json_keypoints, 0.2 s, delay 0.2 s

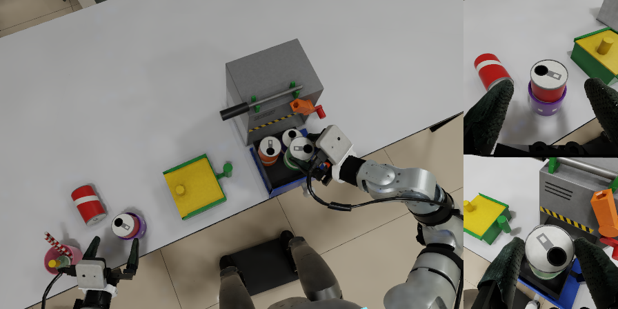R 331 -127 205, 71 45 -54, 53 -85 0, 52. L 288 308 113, 85 -34 -41, -37 -93 1, 74. Camera 175 81 869, 28 -10 -96, -33 -94 0
{"right": {"points": [245.3, -180.8, 270.1, 311.8, -96.6, 205.5, 349.8, -157.2, 205.2]}, "left": {"points": [186.3, 348.9, 161.6, 270.5, 264.3, 113.2, 305.4, 351.1, 112.7]}}

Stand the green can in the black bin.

{"right": {"points": [247.4, -181.5, 229.9, 323.4, -115.2, 163.0, 339.7, -141.2, 162.8]}, "left": {"points": [186.2, 349.2, 161.4, 270.4, 264.7, 112.9, 305.3, 351.5, 112.4]}}
